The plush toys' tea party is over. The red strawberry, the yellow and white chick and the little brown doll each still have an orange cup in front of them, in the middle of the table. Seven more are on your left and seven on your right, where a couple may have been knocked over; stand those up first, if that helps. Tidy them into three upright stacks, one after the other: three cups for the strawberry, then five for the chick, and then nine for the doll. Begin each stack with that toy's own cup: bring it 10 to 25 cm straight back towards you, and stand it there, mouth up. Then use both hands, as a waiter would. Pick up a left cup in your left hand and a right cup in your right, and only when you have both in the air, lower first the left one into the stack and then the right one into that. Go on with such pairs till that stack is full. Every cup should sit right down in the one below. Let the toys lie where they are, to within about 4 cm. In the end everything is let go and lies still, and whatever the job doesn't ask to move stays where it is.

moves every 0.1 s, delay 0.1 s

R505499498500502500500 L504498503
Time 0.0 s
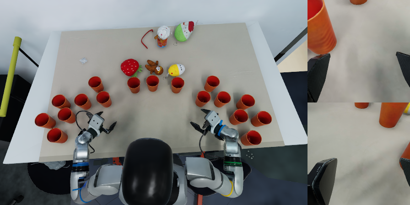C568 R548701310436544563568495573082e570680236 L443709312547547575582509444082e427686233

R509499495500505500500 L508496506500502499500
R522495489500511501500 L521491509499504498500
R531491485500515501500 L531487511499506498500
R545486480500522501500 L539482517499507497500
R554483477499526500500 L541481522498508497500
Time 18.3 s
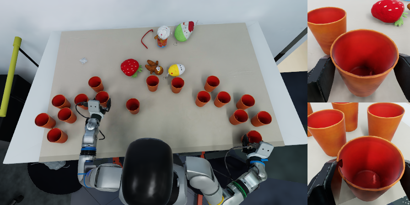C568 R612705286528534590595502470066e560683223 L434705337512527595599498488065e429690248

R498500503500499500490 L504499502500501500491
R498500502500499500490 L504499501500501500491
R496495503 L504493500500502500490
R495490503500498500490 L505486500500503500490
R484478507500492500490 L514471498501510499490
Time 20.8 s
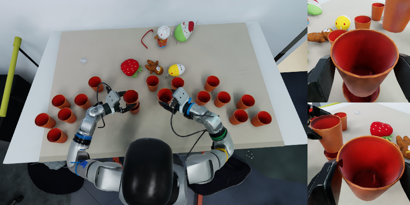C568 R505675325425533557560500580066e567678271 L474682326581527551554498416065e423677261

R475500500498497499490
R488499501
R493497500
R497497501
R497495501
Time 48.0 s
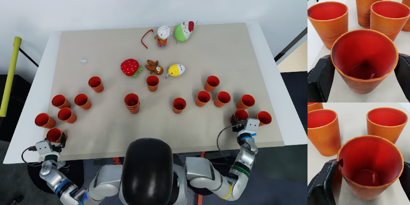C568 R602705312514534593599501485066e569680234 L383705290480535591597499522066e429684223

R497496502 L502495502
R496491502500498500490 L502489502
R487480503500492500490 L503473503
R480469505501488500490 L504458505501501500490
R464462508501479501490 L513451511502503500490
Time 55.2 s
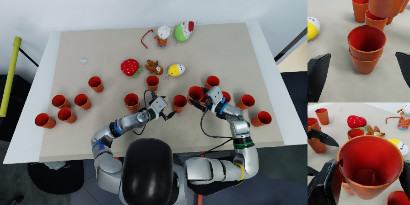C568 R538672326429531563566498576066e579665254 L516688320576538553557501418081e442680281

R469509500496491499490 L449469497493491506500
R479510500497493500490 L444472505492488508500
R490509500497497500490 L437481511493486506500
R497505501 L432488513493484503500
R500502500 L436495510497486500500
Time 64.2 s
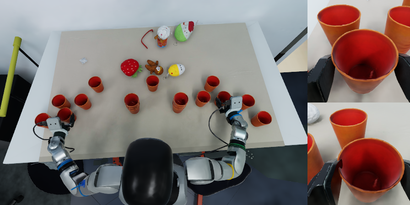C568 R585704337486533593599500515067e573678254 L390705315491535593599499511066e424684239

R498488501 L502490501
R494470503500492500490 L504475501500501500490
R490453506501487501490 L505460502501502500490
R477440509501480501490 L515452504501504499490
R466436511501475502490 L522451505502506498490
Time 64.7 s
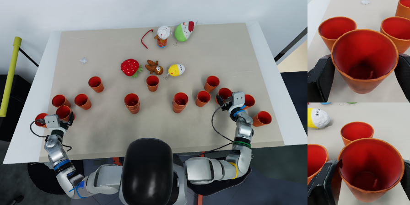C568 R583697338479535591597500523067e575674254 L392699316492537593600500509066e422681237

R452442509500475501490 L534454506502509498490
R444452506499477501490 L541457507502512499490
R443464500498480501490 L555463509501516499490
R448469497499483501490 L563468509501518499490
R464480495498489500490 L569475510500519498490
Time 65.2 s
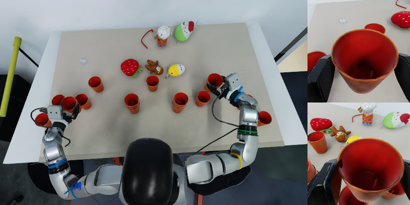C568 R563671342447533578583500556067e577662263 L406680319506536593600500493066e419675237

R476485495499493500490 L570479510500520499490
R489492497500497500490 L572485509499521499490
R496494499 L573489508498520499490
R500494500 L573491506498520499490
R501495500 L574494504497521499490
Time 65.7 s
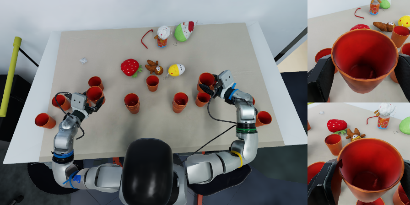C568 R552666340439535571576501565067e577660265 L440668326537533587592501460066e417672249

R501495501 L573498502497521499490
R501495501 L573500501496521499490
R501495501 L573502499496520499490
R501496500 L573503498496519500490
R501497500 L574505496496517500490
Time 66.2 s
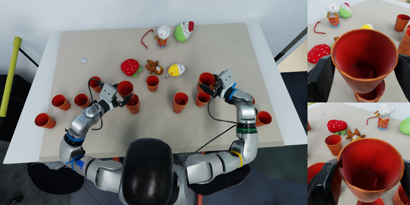C568 R552666340438534571576501565067e577660265 L473663328563532571574501433066e421668267

L573504495496515501490
L571505495496514501490
L570505496497513502490
L569508499498511502490
L567508502500510502490
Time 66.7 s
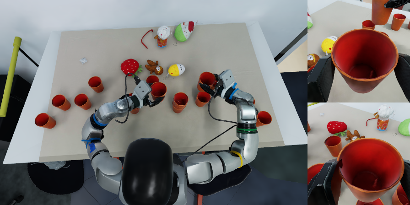C568 R552665340439534571576501565067e577660265 L507663325579534551555498416066e438669285

L558509504501508502490
L550507505501507501490
L535505506502504501490
L524501505502503500490
L512497503
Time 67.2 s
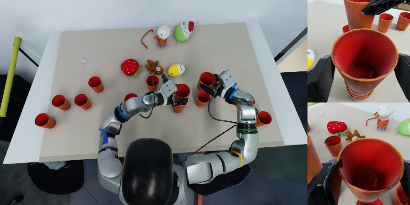C568 R552665340439534571576501565067e577660265 L529668326584536541545497411066e454668292

L507494501
L504492500
L504491500
L504491500
L504492500
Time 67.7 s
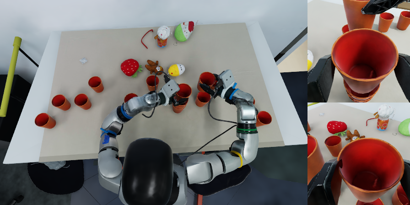C568 R552665340439534571576501565067e577660265 L530669327584536540544498410066e456668292

L503494499
L502496500
L501497500
L501498500
hold
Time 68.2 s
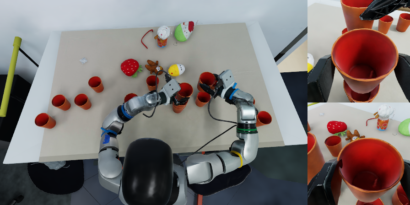C568 R552665340439534571576501565067e577660265 L531667327584535540544499410066e456668293

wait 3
L499502500
L498504499501500501490
L498508499
L498513499
L499517499
L500517499
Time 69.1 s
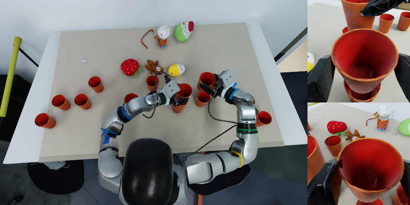C568 R552665340439534571576501565067e577660265 L531670327584535541544500410066e456669292

L500520499
L500524499
L500525499
L499524499
L499519499
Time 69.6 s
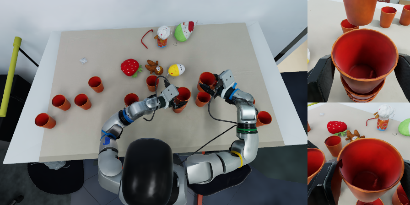C568 R552665340439534571576501565067e577660265 L531678327584535541544500410066e455674290

L500514499
R496498499500499500490 L500508499500500500517
R492495498500498500490 L500505499499500500517
R481491492500495500490 L497502497499500501512
R472487488500492500490 L494501495
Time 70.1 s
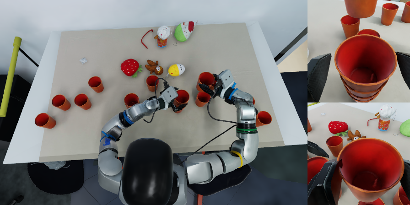C568 R550664339438534570575500566067e577660265 L531682327584534542544500410080e454676288

R459485480500488500490 L485494491
R452485475500487500490 L478489487
R453490475501486500490 L464482483
R458495478500487500490 L455477479498500499500
R471499487500491501490 L447476480499498499500
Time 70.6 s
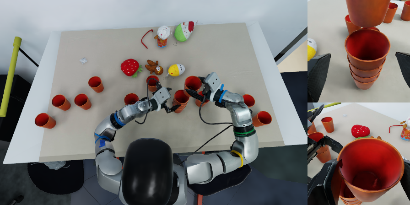C568 R533659330426534559562499578067e578658265 L520677324583535543546502411081e445675286

R479503492499493501490 L446477481499498498500
R490505497499496501490 L443483488499496498500
R495503499 L442488493499494497500
R498502500 L439496502501490496500
R499502501 L436501508502487495500
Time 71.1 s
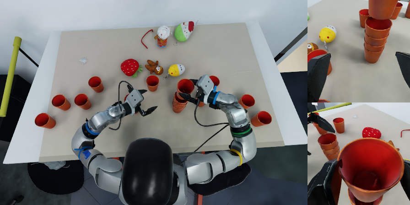C568 R527659327422533553556499583067e577659266 L493670320579535551554499416081e426671273

R499502501 L433506513505482495500
R499502501 L431507515506479496500
L430509513508477496500
L428511510508476497500
L428515507508476497500
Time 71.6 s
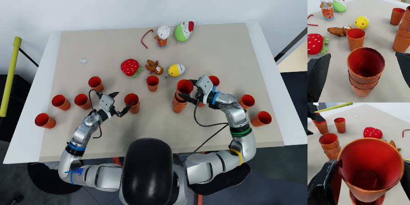C568 R526659327421533552555500583067e577660266 L464677323563527573576496435081e419675251

L428518506508476498500
L428522505507475499500
L429525503506475500500
L430527501504475501500
L430528499504475501500
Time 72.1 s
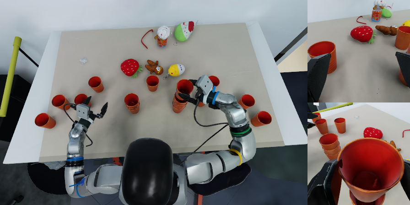C568 R526659327421533552555500583067e577660266 L433686326531514594595497469081e423683238

L438525497503478501500
L447521497502482501500
L463515496500488501500
L475511496499492501500
L488507496499496501500
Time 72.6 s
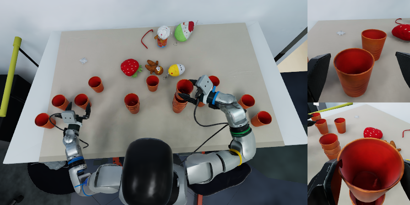C568 R526659327421533552555500583067e577660266 L410694326503509600600498497081e428688239

L495505497
L499504497
L500503497
L500503497
L500503497
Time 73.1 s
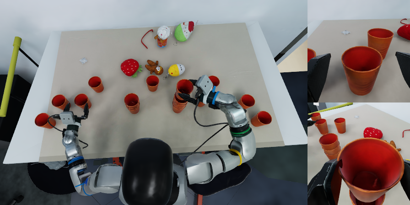C568 R526659327421533552555500583067e577660266 L408694325500508600600498500081e428688239

L500502498
L501501499
hold
hold
hold
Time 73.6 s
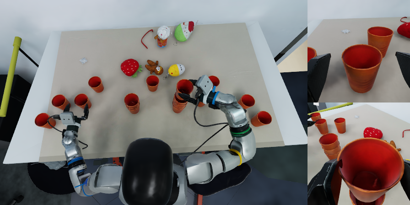C568 R526659327421533552555500583067e577660266 L408695325500509600600499500081e428688239

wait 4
R501503500
R501505500
R501509500
R500510500
R500512500
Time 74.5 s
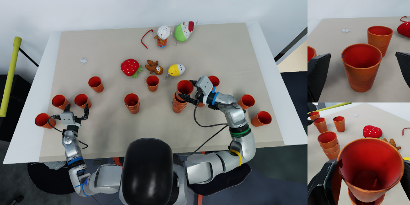C568 R527662327422533553556501583067e577661266 L408695325500510600600499500081e428688239

R499512499
R499516499
R499520499
R499521499
R499522499
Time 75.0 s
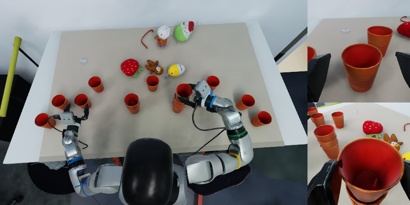C568 R527670327422533553556501583067e577665263 L408695325500510600600499500081e428688239

R499516499
R499510499
R499505499501500499515
R499503499500500499515
R499501499500500499511
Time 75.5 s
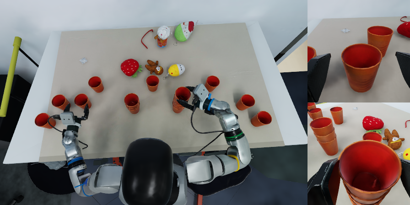C568 R527675327422533553556500583074e576668262 L408695325500510600600499500081e428688239

hold
hold
hold
hold
R501497498
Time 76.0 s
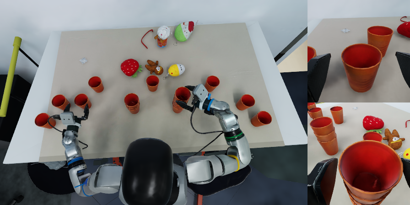C568 R527675327422533553556499583080e576668262 L408695325500510600600499500081e428688239

R502493498500501501500
R497483502501503502500
R490475506502506504500
R480469512502509504500
R472469516502511505500
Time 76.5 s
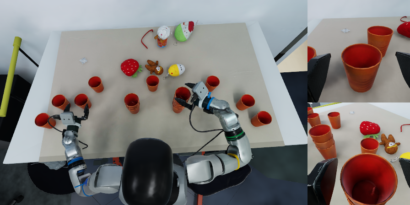C568 R525668329425531558560498580080e575667265 L408695325500510600600499500081e428688239

R466475520500512504500
R464484522498513504500
R465496523497514502500
R467507524496515501500
R467523526495517498500
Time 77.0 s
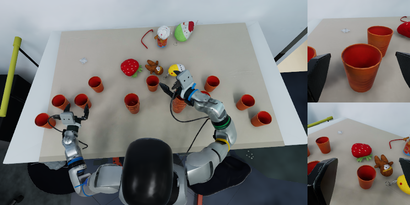C568 R509657339436523573575499566080e565668281 L408695325500510600600499500081e428688239

R466534528494519497500
R471541526494522496500
R476543524494524496500
R489548516495525497500
R500553509496526497500
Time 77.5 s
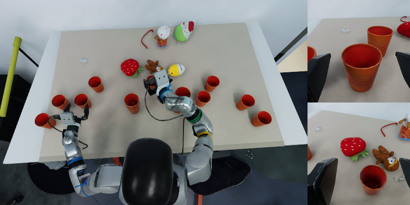C568 R495673348461534586591502541080e547676289 L408695325500510600600499500081e428688239

R507552504498525498500
R506547502499523499500
R502530503501518499500
R498515504502512499500e478508494
R496503503502506499500
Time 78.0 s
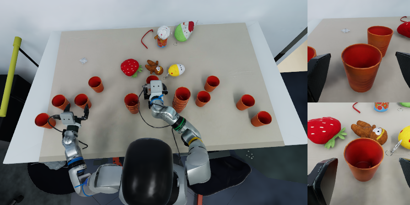C568 R497695351493539592600501507080e537686284 L408695325500510600600499500081e428688239

R497500501
R497497500
R495496499
R494496499
R494496499
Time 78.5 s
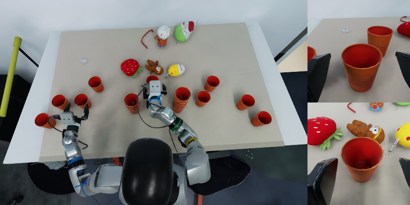C568 R497696351498539592600500502080e535687283 L408695325500510600600499500081e428688239

R494497499
R495497499
R497498499
R499498500
hold
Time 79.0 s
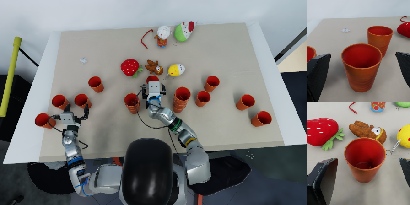C568 R496695351497538592600500503080e534687283 L408695325500510600600499500081e428688239

hold
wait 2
R500502502
R500504504
R500509509
R499512513
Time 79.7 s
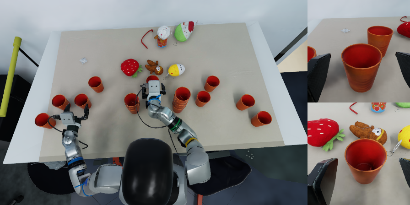C568 R496695352497538592600500504080e534687283 L408695325500510600600499500081e428688239

R499516517
R500518519
R501517517
R501515514
R501510509
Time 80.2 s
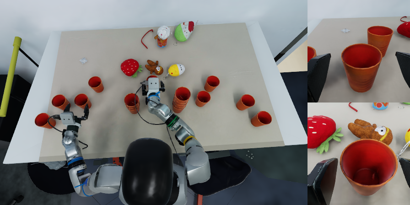C568 R496702359497538592600500503080e531685285 L408695325500510600600499500081e428688239

R501507506
R500503503500499500474
R499501502500499500474
R499500501501499500486
R500500501501500500489
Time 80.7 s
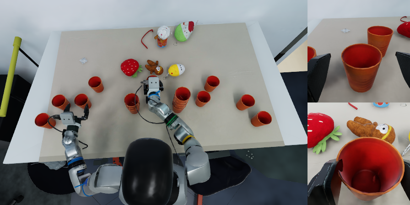C568 R496704361496538592600501504067e530684286 L408695325500510600600499500081e428688239

R500500500500500499489
R501501500500500499489
R500496499
R499491499
R497481495500495500490
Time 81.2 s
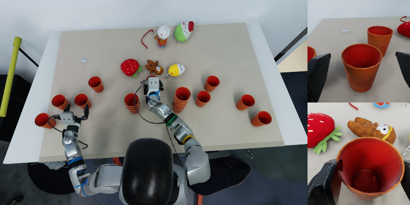C568 R495704361496538592600500505067e531684286 L408695325500510600600499500081e428688239

R496474492500492501490
R492461482500484501490
R487455473499477501490
R486452462499470501490
R484454455499465501490
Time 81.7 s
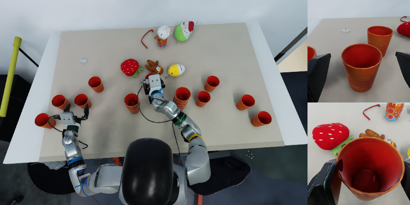C568 R494690355478538590597499525067e539682287 L408695325500510600600499500081e428688239

R486462447499463501490
R487470443499462501490
R491481440499463501490
R495488439499464501490e529495485
R499496444499467501490e526499481
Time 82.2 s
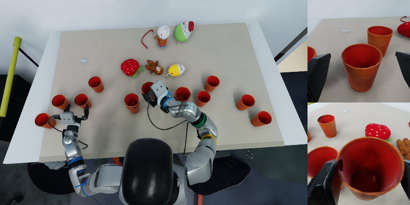C568 R490676332434539565570499572067e554676286 L408695325500510600600499500081e428688239

R502499451499470501490
R506508463500475501490
R506514469501478502490
R506526477501482502490
R505535480502485501490
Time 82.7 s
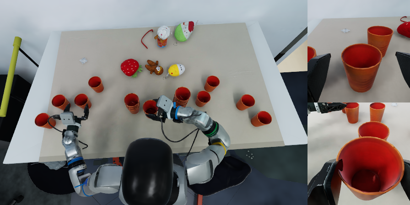C568 R492681311413539530533502594067e564677276 L408695325500510600600499500081e428688239

R504540487502490501490
R504540493502493500490
R503533498501496500490
R502527500
R502521500
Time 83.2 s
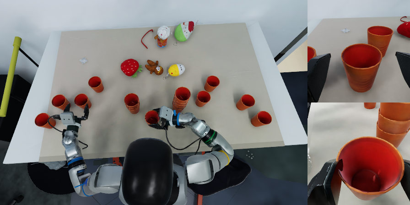C568 R493697306409539517519501598067e567681267 L408695325500510600600499500081e428688239

R502518500
R502514501
R502512501
R502508501
R502504500
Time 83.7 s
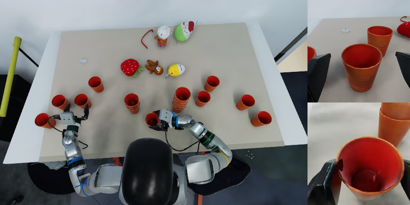C568 R493704306409539517519500598067e566683265 L408695325500510600600499500081e428688239

R502502500499501501515
R502501500499501501515
R503501501499501501511
R502501500
R502501501
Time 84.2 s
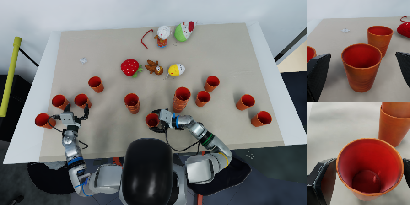C568 R493704306409538517518500598080e566683265 L408695325500510600600499500081e428688239

R502500501
hold
R503497500
R505494498
R510484495500501501500
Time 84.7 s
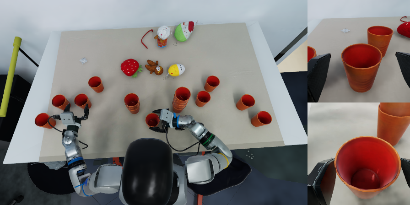C568 R494704306409538518520500598080e567683264 L408695325500510600600499500081e428688239

R513475492
R519460489500504502500
R524450486500506503500
R528450487500508503500
R529454490501509503500
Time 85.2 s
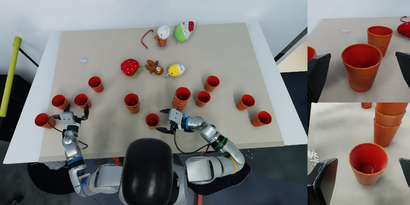C568 R502693303410538522524501597080e573676259 L408695325500510600600499500081e428688239

R532462495502510504500e511476467
R534467499503511504500e506482465
R538474503504512503500
R540480505504512501500
R552488508505516502500
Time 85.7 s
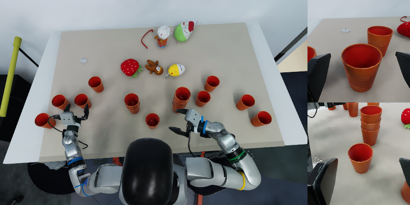C568 R518679300414535538541504591080e578665243 L408695325500510600600499500081e428688239

R563494510504520502500
R574504511504525500500
R577509511503527499500
R579516509502530499500
R579519507501532500500
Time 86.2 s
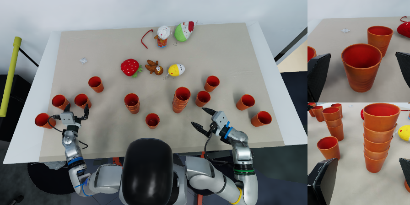C568 R546679304431529566569502572080e574668229 L408695325500510600600499500081e428688239

R579521503501535500500
R578521501501537500500
R575519496501539500500
R573516493500540499500
R571512490500540499500
